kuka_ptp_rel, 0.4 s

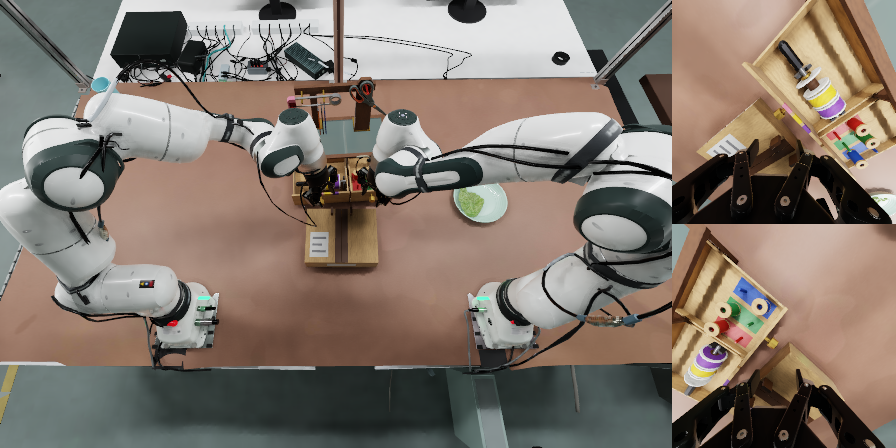R joints 27 10 21 -129 10 138 86, 335 -101 129, -13 11 -99, -72 -70 1, 62. L joints 2 24 -54 -123 10 140 -108, 338 53 130, -13 -18 -98, 77 -64 1, 63. Camera -110 8 1027, 37 1 -93, 0 -100 -1

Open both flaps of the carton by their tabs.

R: PTP_REL {A1 -1.09, A2 -2.92, A3 1.72, A4 -5.53, A5 13.88, A6 7.37, A7 3.48}
R: GRIP(61.7)
L: PTP_REL {A1 6.37, A2 -2.71, A3 -5.38, A4 -6.65, A5 -11.54, A6 9.57, A7 -3.12}
L: GRIP(62.3)
